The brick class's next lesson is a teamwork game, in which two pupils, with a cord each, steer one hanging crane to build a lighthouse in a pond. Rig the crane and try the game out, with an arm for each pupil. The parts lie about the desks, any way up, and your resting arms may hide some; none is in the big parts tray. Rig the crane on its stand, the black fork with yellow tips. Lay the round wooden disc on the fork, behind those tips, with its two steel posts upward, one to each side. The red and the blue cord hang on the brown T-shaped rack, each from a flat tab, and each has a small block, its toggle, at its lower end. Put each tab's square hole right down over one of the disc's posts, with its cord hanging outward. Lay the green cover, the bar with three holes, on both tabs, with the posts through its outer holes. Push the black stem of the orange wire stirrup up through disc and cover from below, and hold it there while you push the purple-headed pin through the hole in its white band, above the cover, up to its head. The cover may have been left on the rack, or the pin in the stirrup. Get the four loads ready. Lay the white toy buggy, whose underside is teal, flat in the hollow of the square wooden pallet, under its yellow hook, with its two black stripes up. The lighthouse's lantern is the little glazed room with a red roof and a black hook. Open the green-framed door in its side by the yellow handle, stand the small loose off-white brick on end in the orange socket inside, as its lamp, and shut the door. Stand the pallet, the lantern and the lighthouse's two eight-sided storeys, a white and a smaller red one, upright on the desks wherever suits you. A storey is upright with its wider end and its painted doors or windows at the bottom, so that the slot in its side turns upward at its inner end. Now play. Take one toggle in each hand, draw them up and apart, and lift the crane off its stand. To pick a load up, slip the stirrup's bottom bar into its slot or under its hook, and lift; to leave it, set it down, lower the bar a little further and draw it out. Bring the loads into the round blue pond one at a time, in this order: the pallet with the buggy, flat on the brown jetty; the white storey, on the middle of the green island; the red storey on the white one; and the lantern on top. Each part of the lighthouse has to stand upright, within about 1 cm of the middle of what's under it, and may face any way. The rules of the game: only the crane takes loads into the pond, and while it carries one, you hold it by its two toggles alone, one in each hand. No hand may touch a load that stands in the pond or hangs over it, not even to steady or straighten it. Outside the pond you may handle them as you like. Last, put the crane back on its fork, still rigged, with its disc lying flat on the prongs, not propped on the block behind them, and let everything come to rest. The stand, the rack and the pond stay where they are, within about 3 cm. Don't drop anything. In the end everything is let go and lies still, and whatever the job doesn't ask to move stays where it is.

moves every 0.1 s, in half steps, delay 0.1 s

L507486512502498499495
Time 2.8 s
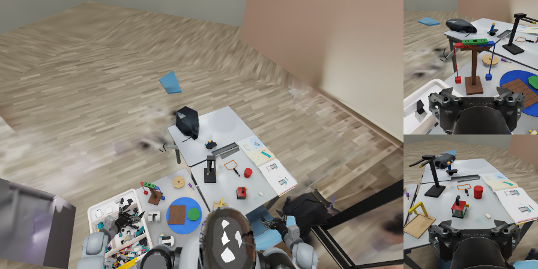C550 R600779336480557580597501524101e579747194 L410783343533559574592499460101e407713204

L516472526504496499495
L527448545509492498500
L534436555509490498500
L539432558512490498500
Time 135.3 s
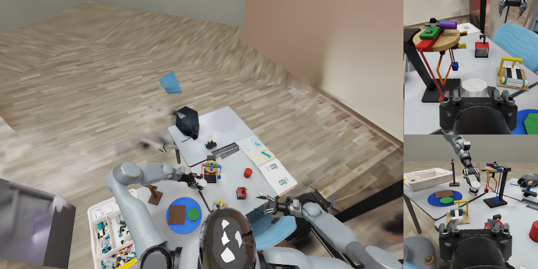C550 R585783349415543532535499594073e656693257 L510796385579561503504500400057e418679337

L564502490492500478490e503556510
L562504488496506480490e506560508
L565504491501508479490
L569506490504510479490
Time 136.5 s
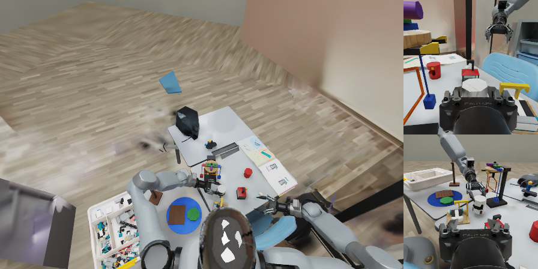C550 R585783349415543532535499594073e656693257 L541801378594532490490499401057e430707343

L520500496499502493490
L516498500501502494490
L515496503502502496490
L514498501502502496490
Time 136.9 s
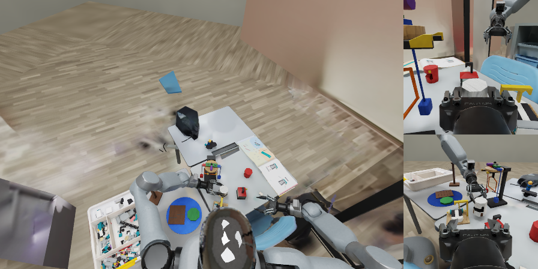C550 R585783349415543532535499594073e656693257 L544801377595529488488499401057e432711343

L514496499e502520496
L513498500501502494490e501520494
L508496504
L504498505
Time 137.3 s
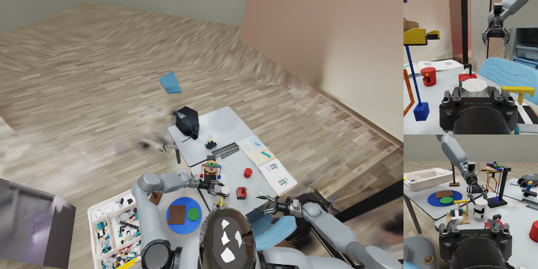C550 R585783349415543532535499594073e656693257 L546802376596526487486499401057e433714343

L504494505
L503494503
L503494503
L503494503
L503494503
L503494503
L503494503
L500496503
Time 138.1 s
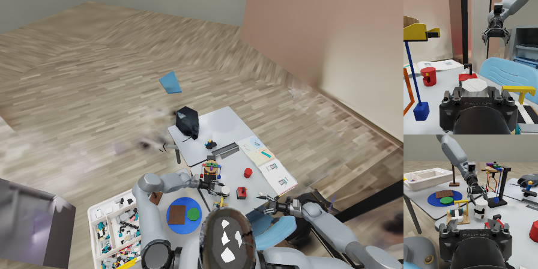C550 R585783349415543532535499594073e656693257 L547801376596526487486500401057e433714343

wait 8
L502510499503500503490
L502518499
L502520496503502503490
L500520497
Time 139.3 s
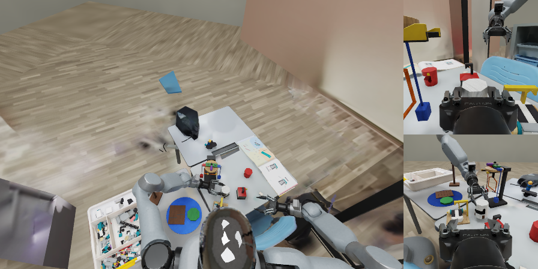C550 R585783349415543532535499594073e656693257 L547803377595527487486502401057e434715343

L499520496
L499520496
L499518496500500503490
L500514497
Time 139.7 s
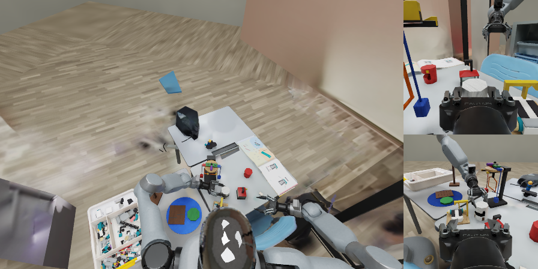C550 R585783349415543532535499594073e656693257 L547806377595528487486502401057e435716343

L499514496
L500510497
L499508496
L499506496
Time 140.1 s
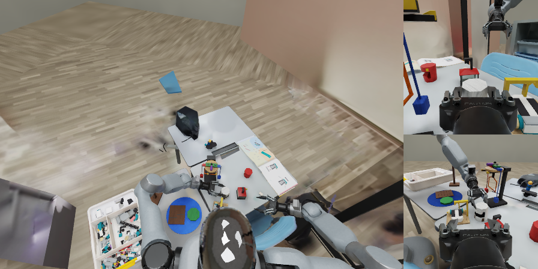C550 R585783349415543532535499594073e656693257 L547807377595528488487502401057e435717343

L499506496
L499506496
L499506496
L500504497
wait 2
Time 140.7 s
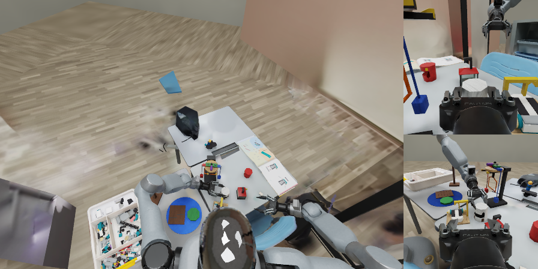C550 R585783349415543532535499594073e656693257 L547807376595528487486502401057e435717343

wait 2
L500502500500500500526
L500502500500500500526
L499502498500500500523
L499500498500500500508
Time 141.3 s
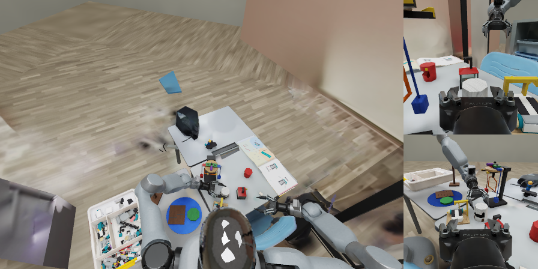C550 R585783349415543532535499594073e656693257 L547807376595528487486502401081e435717343

hold
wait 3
L475492505
L452486508
L440460499501498507468
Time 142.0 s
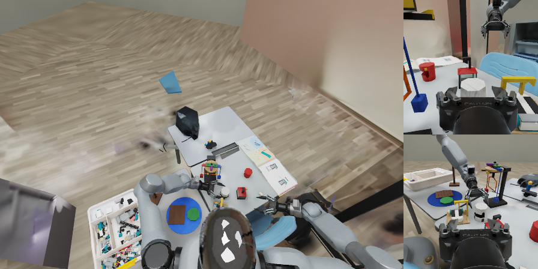C550 R585783349415543532535499594073e656693257 L542806377595528487486502401082e432712342

L445438483501498514468
L478416456501496520477
L504414435499494527493e436384472
L539420427497496528500e468398482
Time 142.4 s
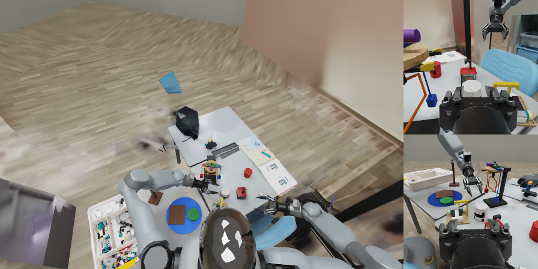C550 R585783349415543532535499594073e656693257 L535792372589544493491501400051e422695340

L559432442500496528500
L570470466500498523500
L571500492500498518500
L566516508500498518500
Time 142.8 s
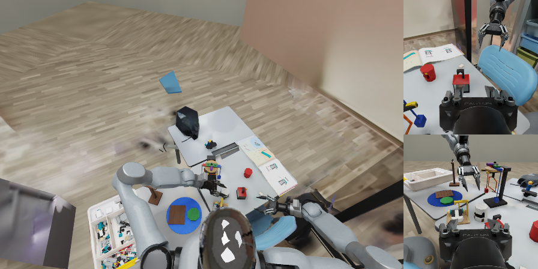C550 R585783349415543532535499594073e656693257 L547786366580560495495499400051e425681341

L563510526503498513500
L553510534503498510500
L541510531500496510500
L534508526501498507500
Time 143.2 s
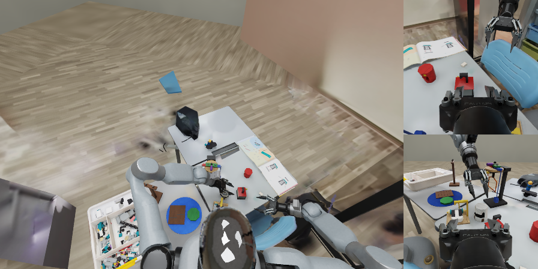C550 R585783349415543532535499594073e656693257 L559788372574567497497500400051e437681347

L524506520e519514508
L515506516500498503500e512516506
L514506514
L516502513500498503500
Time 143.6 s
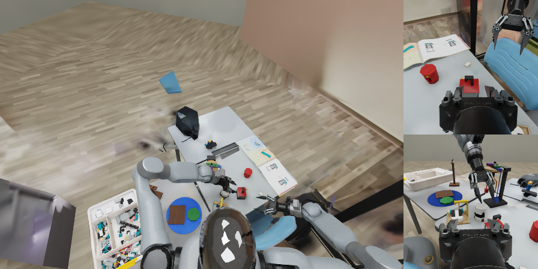C550 R585783349415543532535499594073e656693257 L563789375573569498498500400051e441683349

L513504510
L512502508
L510504510500500503500
L509504508
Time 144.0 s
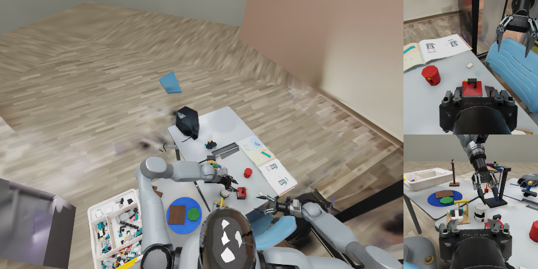C550 R585783349415543532535499594073e656693257 L565790376572570498498500400051e444684349

L511502507500500503500e501518502
L504504505e496518501
L503500503
L498500504
